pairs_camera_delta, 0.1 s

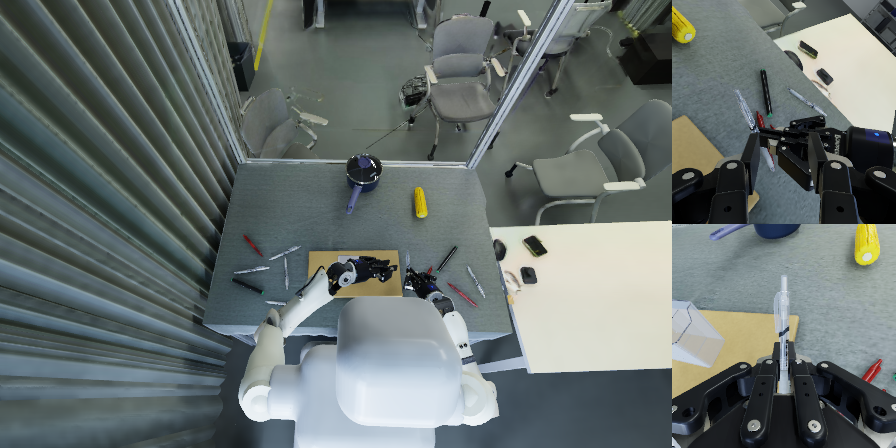R 280 180 1198, -28 -43 86, 96 -12 25, 10. L 185 141 1078, 84 -6 54, 52 37 -77, 37. Camera 1259, -2 -47 -88

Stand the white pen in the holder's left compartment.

R: position x=-13 y=+18 z=-17 rotation rx=+5.9 ry=-3.3 rz=-5.8 grip=-10 | L: rotation rx=+0.0 ry=+0.1 rz=+0.0 grip=+1
